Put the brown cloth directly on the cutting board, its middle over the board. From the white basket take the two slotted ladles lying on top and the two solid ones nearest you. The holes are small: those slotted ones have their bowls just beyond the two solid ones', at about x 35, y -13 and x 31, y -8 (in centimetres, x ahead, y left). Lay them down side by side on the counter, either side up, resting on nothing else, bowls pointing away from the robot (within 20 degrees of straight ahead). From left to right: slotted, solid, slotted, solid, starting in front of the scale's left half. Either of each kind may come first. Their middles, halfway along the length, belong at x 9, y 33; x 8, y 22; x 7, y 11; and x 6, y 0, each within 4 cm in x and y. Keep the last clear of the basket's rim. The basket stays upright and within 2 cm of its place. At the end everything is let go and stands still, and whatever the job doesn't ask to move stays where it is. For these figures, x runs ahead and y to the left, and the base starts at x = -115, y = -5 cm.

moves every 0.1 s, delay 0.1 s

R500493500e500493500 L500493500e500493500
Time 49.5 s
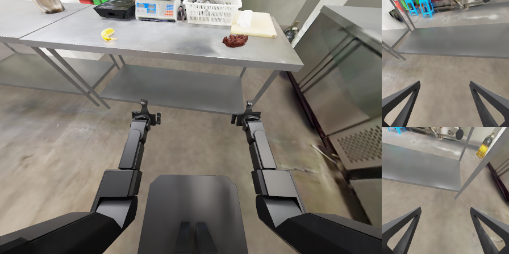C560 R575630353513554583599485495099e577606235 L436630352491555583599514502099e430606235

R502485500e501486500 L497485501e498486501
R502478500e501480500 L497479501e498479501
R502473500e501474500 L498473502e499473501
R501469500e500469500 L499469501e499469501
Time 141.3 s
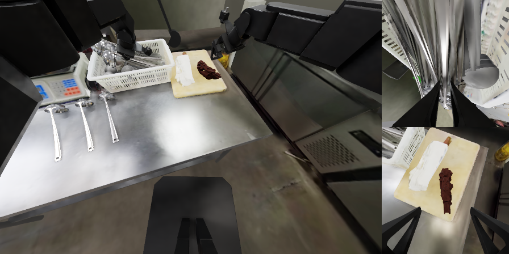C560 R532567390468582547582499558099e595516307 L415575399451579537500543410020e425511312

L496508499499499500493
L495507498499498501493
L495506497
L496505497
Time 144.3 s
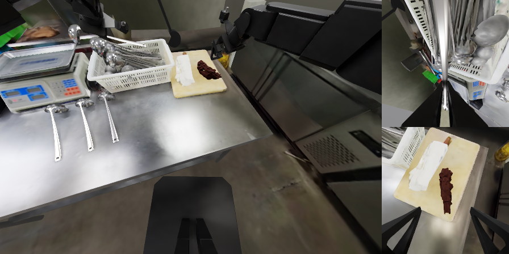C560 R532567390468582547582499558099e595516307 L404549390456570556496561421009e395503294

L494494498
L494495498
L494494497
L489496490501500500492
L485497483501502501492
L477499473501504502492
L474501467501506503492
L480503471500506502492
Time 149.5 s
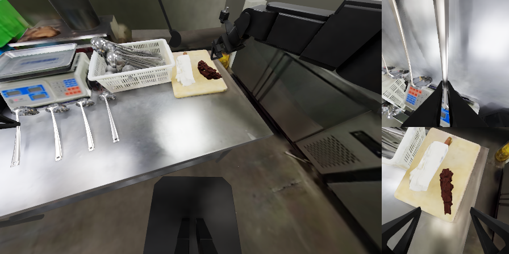C560 R531566388468582547581499559099e595514305 L324593301523592531412533466009e367515244

L499505501
L498505500
L498505501
L499507500
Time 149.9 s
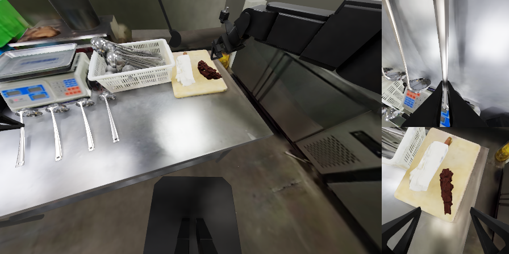C560 R531566388468582547581499559099e595514305 L324596302523592531412533466009e367517246

L500504501500499500518
L500502500500499500518
L501501501500500500516
hold
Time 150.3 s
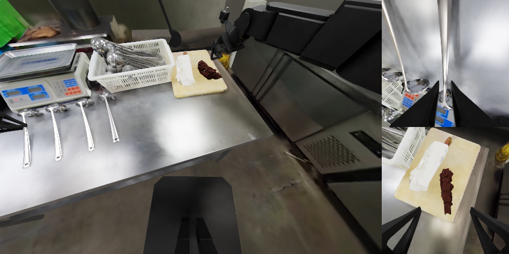C560 R531566388468582547581499559099e595514305 L324597302522592532412533466024e367518247

L502500501
L502500501
L502500501
hold
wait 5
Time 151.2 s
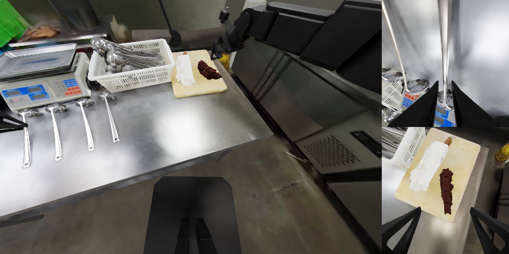C560 R531566388468582547581499559099e595514305 L324597302522592532412533466025e367518247

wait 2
L497492497
L495484494
L493475493
L489468489
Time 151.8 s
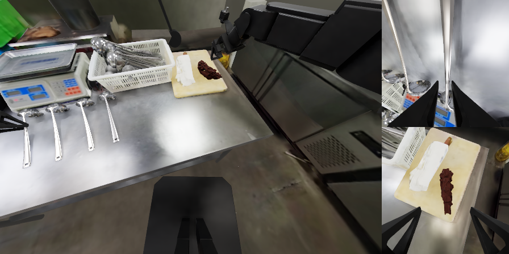C560 R531566388468582547581499559099e595514305 L325596302523593530411533467025e367517245

L493464482
L503463480
L515460478504500498500
L520459477503501498500
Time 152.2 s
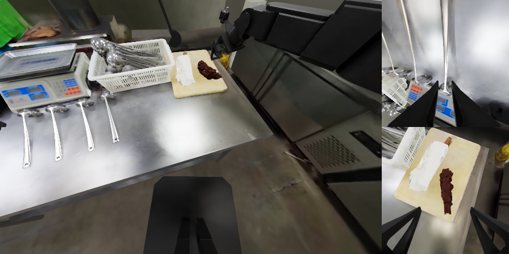C560 R532567390468582547582499558099e595516307 L323586299521593529411531465025e364511237

L521461480503502498500
L519465484504502499500
L515472487503501500500
L512475489503501500500
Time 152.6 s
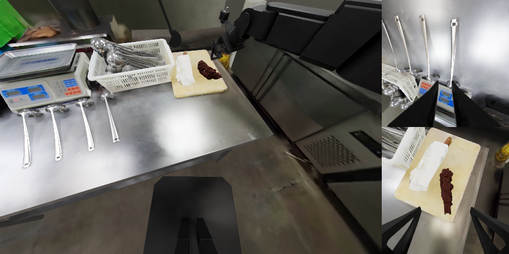C560 R532567390468582547582499558099e595516307 L330574291523593529412532466025e364505219

L507482492
L504486494
L501491496e502493494
L499492497e502493497
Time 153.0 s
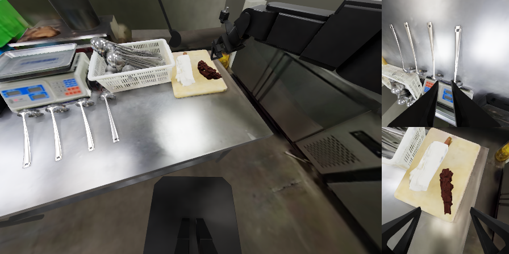C560 R532567390468582547582499558099e595516307 L333569288523592530411533468025e365504213

L497497494
L497497495
L497496496
L497496496
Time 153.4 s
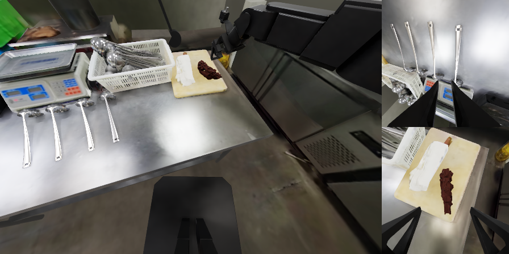C560 R532567390468582547582499558099e595516307 L333569288523592530411533468025e365503212

L497496496
L497496495
L497497495
L497497495
L497497495
L497497495
L497497495
L497497497
L499498499
L499499500
hold
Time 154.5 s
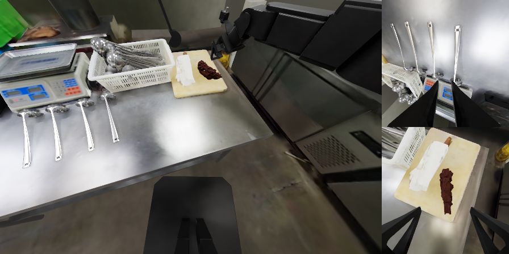C560 R532567390468582547582499558099e595516307 L332568287523592531411533467025e365502212

hold
hold
hold
hold
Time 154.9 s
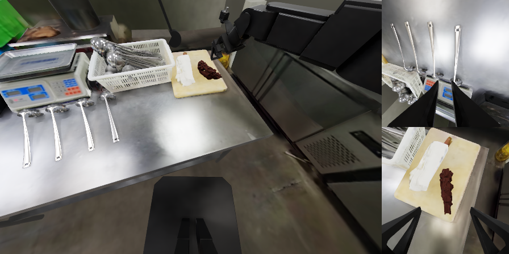C560 R532567390468582547582499558099e595516307 L332568288523592531411533467025e365502212

hold
hold
hold
hold
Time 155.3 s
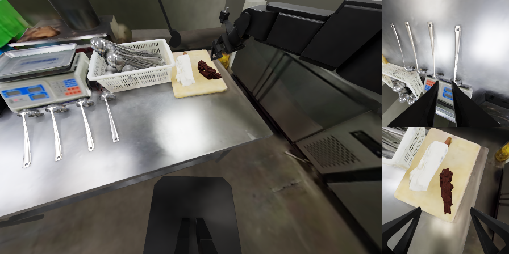C560 R532567390468582547582499558099e595516307 L333568288523592531411533468025e365502212

hold
hold
hold
hold
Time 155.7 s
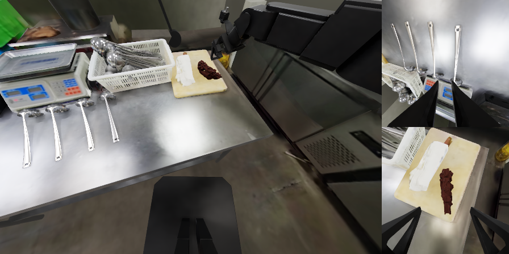C560 R532567390468582547582499558099e595516307 L333568288523592531411533468025e365502212

done
